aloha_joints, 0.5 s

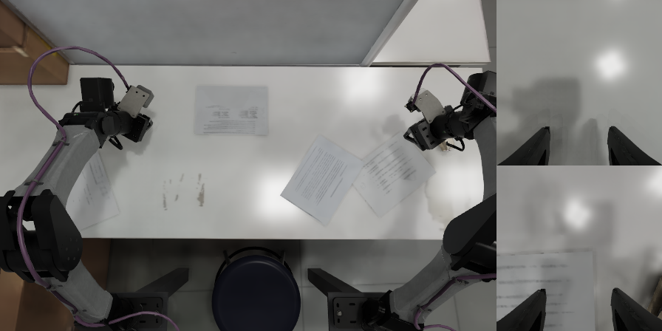R joints -20 129 106 -59 -12 -53, 452 -439 79, 20 15 -97, 55 -83 -2, 46. L joints 2 124 88 -31 12 28, 492 289 50, 37 -20 -91, -48 -88 -1, 40. Camera 203 -3 871, 19 0 -98, 0 -100 0
[0.030, 2.171, 1.529, -0.542, 0.208, 0.486, 0.44, -0.353, 2.258, 1.853, -1.030, -0.211, -0.921, 0.51]

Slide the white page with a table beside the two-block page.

[0.238, 2.146, 1.518, -0.696, 0.398, 0.963, 0.45, -0.200, 2.112, 1.641, -0.943, -0.226, -0.928, 0.51]
